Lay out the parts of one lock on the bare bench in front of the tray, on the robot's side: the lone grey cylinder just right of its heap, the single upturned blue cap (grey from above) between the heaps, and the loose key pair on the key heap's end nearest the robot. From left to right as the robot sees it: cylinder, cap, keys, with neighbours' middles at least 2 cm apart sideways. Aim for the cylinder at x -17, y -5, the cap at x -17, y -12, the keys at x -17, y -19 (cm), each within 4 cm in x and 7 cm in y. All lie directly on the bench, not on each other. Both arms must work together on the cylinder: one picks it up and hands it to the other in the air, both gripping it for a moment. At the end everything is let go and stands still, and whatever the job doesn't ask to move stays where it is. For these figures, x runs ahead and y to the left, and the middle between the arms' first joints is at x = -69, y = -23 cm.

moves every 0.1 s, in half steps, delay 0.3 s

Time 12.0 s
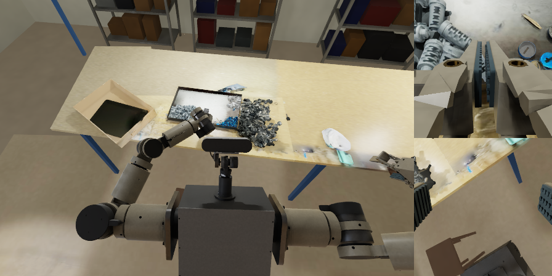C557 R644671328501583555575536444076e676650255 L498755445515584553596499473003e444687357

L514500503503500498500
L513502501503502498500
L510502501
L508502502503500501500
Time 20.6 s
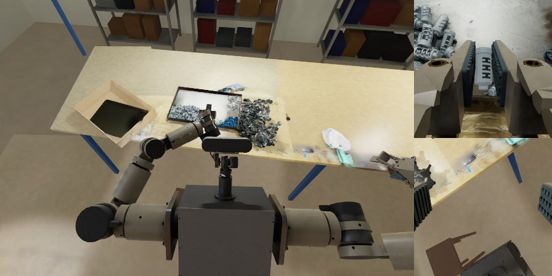C557 R644671328501583555575536444076e676650255 L501742445508577564599500488012e447683354

hold
hold
hold
L501500497498498497500e497498502
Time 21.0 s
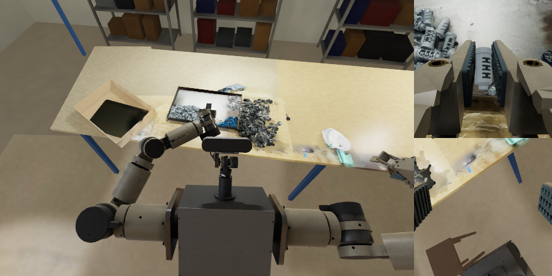C557 R644671328501583555575536444076e676650255 L501740445508577564599499488012e447682354

L505506489493492486500e487498506
L510510483487484473500e477500513
L513510477477476462500e471504515
L517506472472470454500e465506519
L522500468469466446500e451508524
L521490467464464442500e442510525
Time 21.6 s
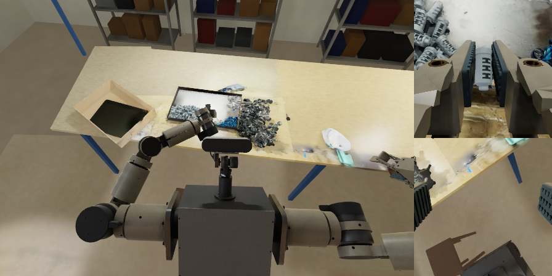C557 R644671328501583555575536444076e676650255 L503742442514580558599484497012e443682356

L518476469458460441500e444514521
L515464473458458441500e444516521
L512454478456460442500e440518519
L503446483457464447500e443520516
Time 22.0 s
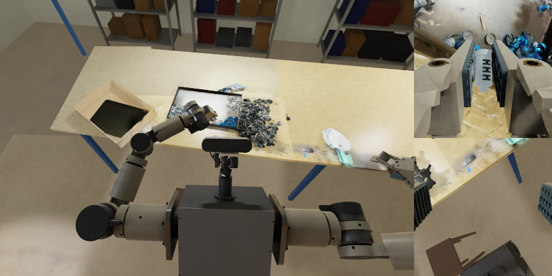C557 R644671328501583555575536444076e676650255 L508740435535583544581450531012e433684361

L497442488460466452500e446520512
L493444493465472456500e449518510
L491450497471478464500e458516506
L489462498479482476500e473512503
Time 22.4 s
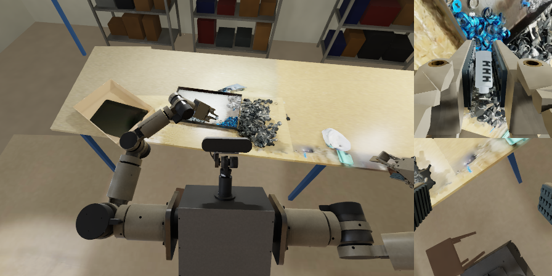C557 R644671328501583555575536444076e676650255 L510730431557576531542440569012e421687364

L492478498488490486500e484508501
L497492499494498494500e496502501
hold
hold
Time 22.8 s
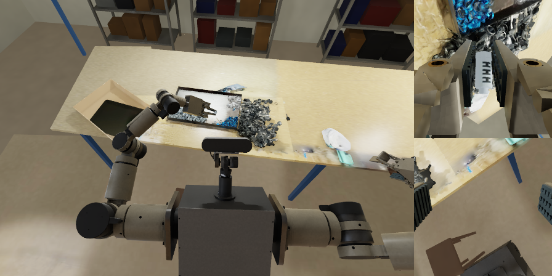C557 R644671328501583555575536444076e676650255 L508720430569567528517448584012e413690366

hold
hold
hold
hold
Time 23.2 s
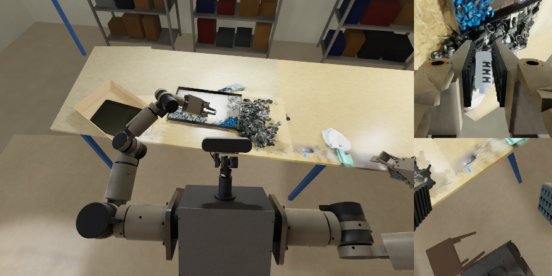C557 R644671328501583555575536444076e675650256 L508720430570566527516449585012e413691366

R496498505e499496503
R487492521501504504500e492486510
R473486542501508509500e486474519
R460482563502512513500e479462533
R449480582501514516500e472452545
R436482601502516518500e464446558
R423486619503518522500e457444572
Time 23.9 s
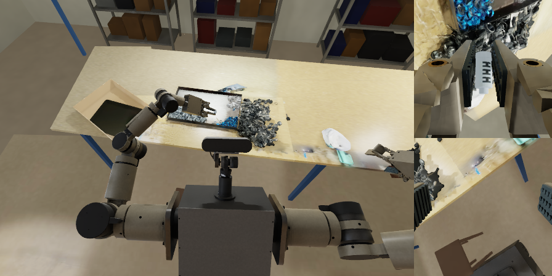C557 R640669335499583556570541442076e673645259 L508720430570566527515449585012e413691366

R412494631502518525500e452446586
R402506641501518526500e445452597
R389520647499516527500e438460609
R376534649500514529500e434472617
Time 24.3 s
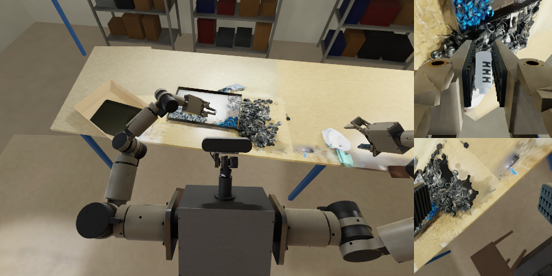C557 R624664359493580559555553435076e665635273 L508720430570566527515449585012e413691366

R365550644498514533500e432484621
R356564633496512534500e427498624
R348576622493508533500e426514622
R343586603490506536500e426526620
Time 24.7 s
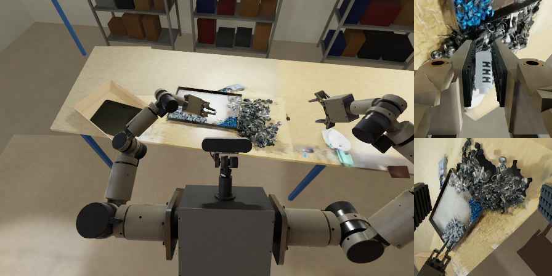C557 R598669391482577561532564430076e651627296 L508720430570566527515449585012e413691366

R341590583490504538500e428538608
R343592564489502537500e431546597
R352590544487502535500e433552586
R360582524485502534500e438554573
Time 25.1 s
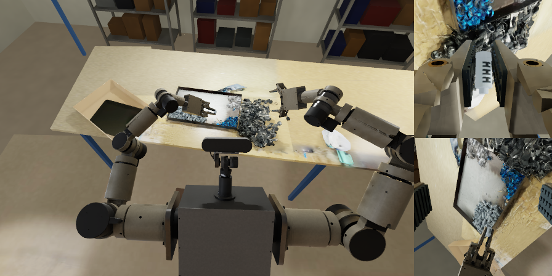C557 R565684416465572560509566426076e636631321 L508720430570566527515449585012e413690366

R375572512484500530500e445554561
R391560503486498526500e453548548
R413548496488498522500e463540535
R438534494491500516500e472530523
